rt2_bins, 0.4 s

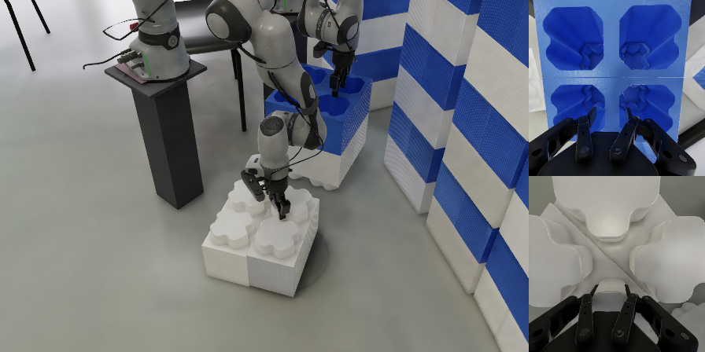R 420 -260 177, 0 4 -100, -93 36 1, 55. L 304 195 367, -5 -2 -100, -26 97 -1, 64. Camera 1208 -1091 1353, -53 52 -67, 72 69 -4

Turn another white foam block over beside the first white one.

0 128 128 126 128 128 128 212 128 128 123 128 128 128 70
